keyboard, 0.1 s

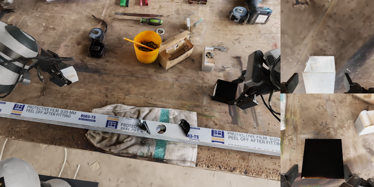R 317 668 329, -46 87 16, 34 1 94, 89. L -337 673 433, 32 94 13, -38 0 92, 89. Camera 698, -4 89 45, 100 5 0

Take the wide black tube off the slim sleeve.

-
